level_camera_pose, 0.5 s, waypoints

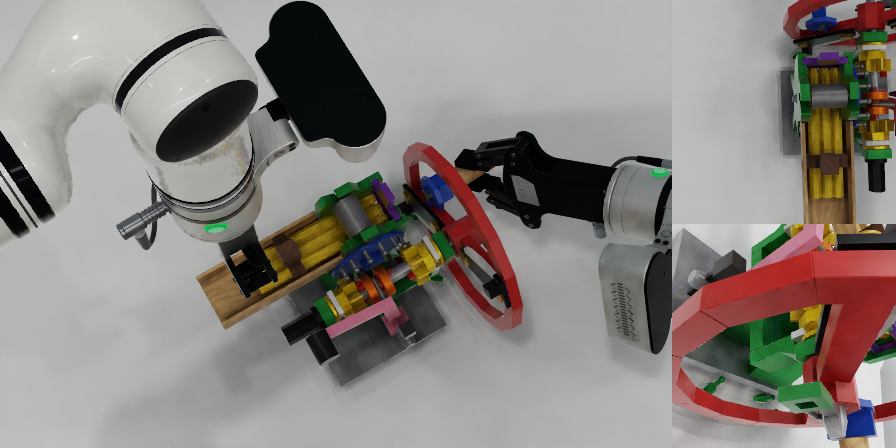R 123 848 284, -78 53 35, -31 -80 52, 18. L -72 720 179, 0 100 0, 50 0 -86, 26. Camera 935, 0 96 27, 100 0 0
R531712321422553535469420552018 L482680295500600500550500414026

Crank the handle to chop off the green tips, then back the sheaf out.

R535720314422553534470421553000
